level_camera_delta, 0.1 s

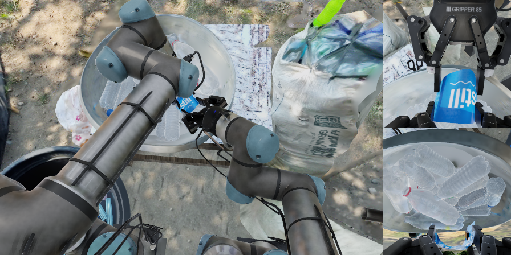R -28 746 372, -55 57 61, -75 -1 -66, 57. L -48 748 401, 31 92 -25, -69 4 -72, 58. Camera 1498, -3 93 38, 100 4 0

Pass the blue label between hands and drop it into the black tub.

R501499499500500500531 L500500500500500500460
